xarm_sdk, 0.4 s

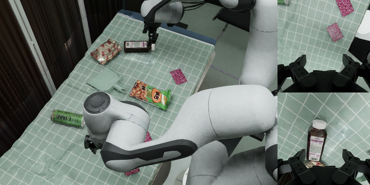R 546 -352 107, 24 18 -96, -68 73 -3, 85. L 334 286 224, 0 0 -100, -92 -39 0, 85. Camera 40 574 1183, 29 -48 -83, -86 -51 0
right.set_servo_cartesian([546.0, -351.8, 107.0, -178.0, 17.1, -136.5])
right.set_gripper_position(850)
left.set_servo_cartesian([333.9, 286.4, 223.7, 180.0, -0.1, -66.7])
left.set_gripper_position(849)

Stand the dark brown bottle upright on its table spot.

right.set_servo_cartesian([572.9, -357.8, 105.6, -180.2, 17.8, -148.1])
left.set_servo_cartesian([333.9, 286.5, 223.7, 180.0, -0.1, -66.8])
left.set_gripper_position(850)
